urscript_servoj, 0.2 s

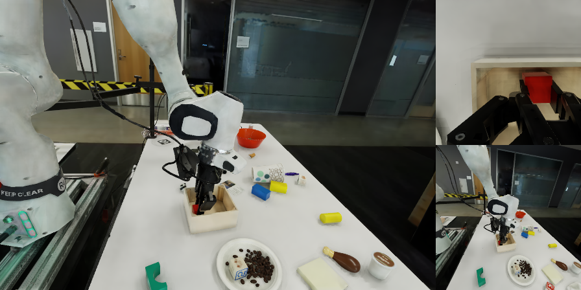R joints -5 12 4 -145 -5 148 -3, 412 -8 29, -17 -2 -98, -13 99 0, 28. Camera 351 -505 463, 18 90 -40, 98 -16 9
servoj([-0.0843, 0.2079, 0.0672, -2.5361, -0.0889, 2.5887, -0.0606])
rq_move(175)

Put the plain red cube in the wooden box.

rq_move(128)
